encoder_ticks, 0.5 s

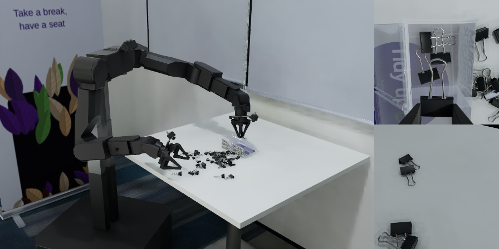R joints 4 5 -1 -105 -5 0 32, 447 -230 69, 94 0 -34, 0 -100 0, 99. L joints 73 -16 -87 43 86 -9 -68, 618 113 93, 8 -22 -97, -57 -81 13, 23. Camera 987 -1670 802, -32 88 -34, 94 34 0
2091,2104,2034,850,1990,2049,2409,99,2884,1861,1062,2541,3029,1950,1279,23

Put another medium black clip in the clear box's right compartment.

2087,2103,2035,850,1991,2049,2413,99,2882,1925,1055,2430,3028,1908,1288,19
